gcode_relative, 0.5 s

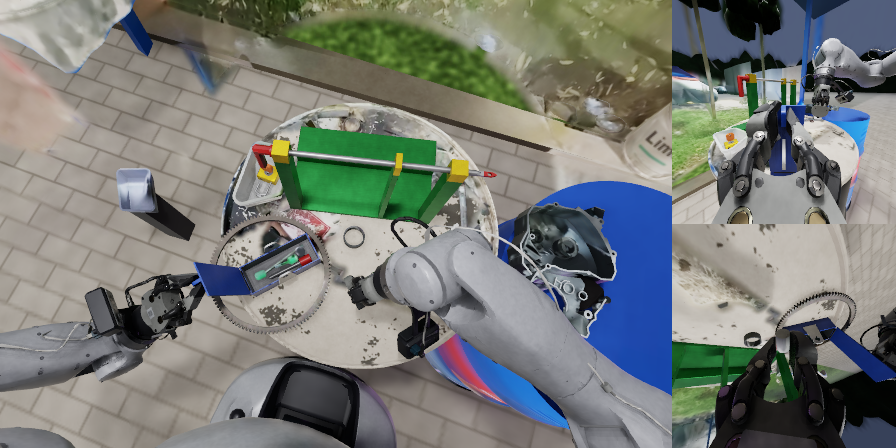R 323 -21 116, -9 34 -94, -68 66 31, 17. L 250 233 182, 61 -62 49, -71 -70 1, 6. Camera 233 -4 805, 27 8 -96, 28 -96 0

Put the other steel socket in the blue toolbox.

T1 G91 G1 X7.8 Y71.1 Z4.9 A-2.5 B-8.9 C3.8 S0.0
T2 G91 G1 X0.0 Y0.0 Z0.0 A0.0 B0.0 C0.0 S0.0
